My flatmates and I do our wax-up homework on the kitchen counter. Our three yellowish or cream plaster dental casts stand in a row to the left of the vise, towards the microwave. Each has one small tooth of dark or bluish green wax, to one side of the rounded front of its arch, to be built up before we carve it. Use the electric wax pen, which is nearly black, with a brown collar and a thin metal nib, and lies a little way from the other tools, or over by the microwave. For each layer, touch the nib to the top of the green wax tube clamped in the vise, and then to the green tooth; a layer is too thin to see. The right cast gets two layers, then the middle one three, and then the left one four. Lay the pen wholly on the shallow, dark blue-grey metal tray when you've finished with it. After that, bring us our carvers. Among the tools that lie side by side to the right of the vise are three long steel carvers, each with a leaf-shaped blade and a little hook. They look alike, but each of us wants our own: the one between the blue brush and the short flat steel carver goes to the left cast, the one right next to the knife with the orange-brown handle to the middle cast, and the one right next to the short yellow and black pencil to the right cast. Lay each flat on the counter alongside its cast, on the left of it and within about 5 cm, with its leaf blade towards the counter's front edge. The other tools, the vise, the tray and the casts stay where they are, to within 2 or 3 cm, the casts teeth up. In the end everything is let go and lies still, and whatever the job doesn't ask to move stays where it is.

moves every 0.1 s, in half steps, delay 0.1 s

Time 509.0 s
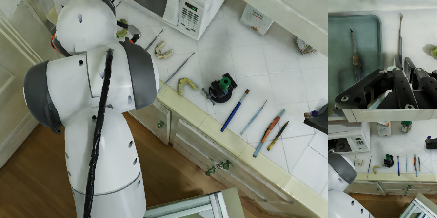C576 R452773397517595526582501443012e472638293

R473394420497500499540
R470394404497500499540
R475412404496500500540
R482428410495500498540
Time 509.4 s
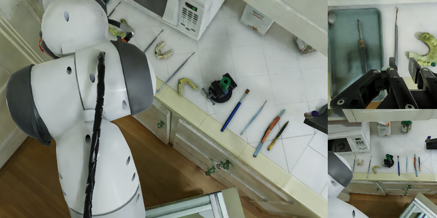C576 R447759389516595527582502443035e471627287

R490446424495500498540
R493458436497500497540
R495468452497500499534
R495474463497500499524
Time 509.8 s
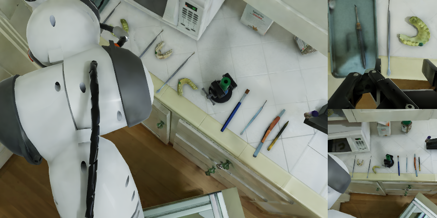C576 R445752379517595526582501443079e471617281

R496482476497500499514
R496486486
R497490493
R496492495
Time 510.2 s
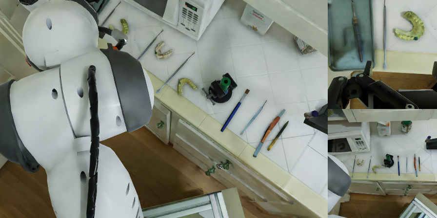C576 R445751377517595525582501443088e471615279

R497492497
R497492497
R497492497
R498494496
R503496497
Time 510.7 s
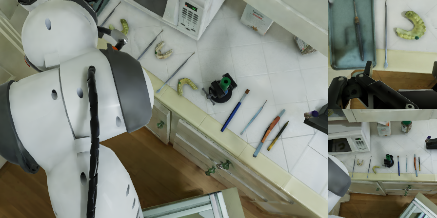C576 R444750377516595526583501444088e471615279

R505498496
R504500498
hold
hold
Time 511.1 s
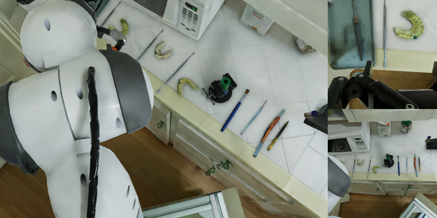C576 R445750377517595525582500443088e471615279

hold
hold
hold
hold
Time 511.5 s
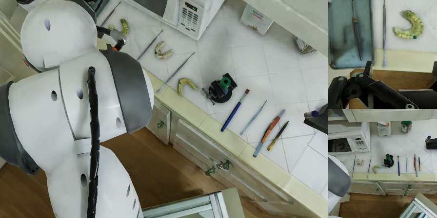C576 R445750377517595525582500443088e471615279

hold
hold
hold
hold
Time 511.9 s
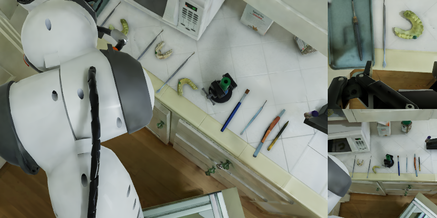C576 R445750377517595525582500443088e471615279

hold
hold
hold
hold
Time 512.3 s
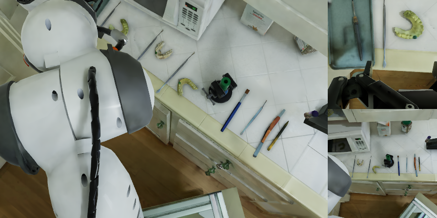C576 R445750377517595525582500443088e471615279

done
